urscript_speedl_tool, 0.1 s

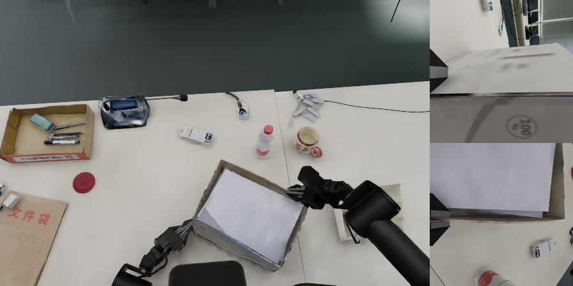R 236 1110 293, -58 78 24, 43 4 90, 6. L -101 1270 224, 70 18 69, 69 2 -72, 0. Camera 1325, -1 92 39, 100 2 0

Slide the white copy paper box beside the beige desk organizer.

speedl(in_tool([0.027, -0.088, 0.017, 0.15, 0.03, 0.12]), a=5) # right
rq_move(248) # right
speedl(in_tool([0.000, -0.122, -0.024, 0.18, -0.02, 0.07]), a=5) # left
rq_move(255) # left
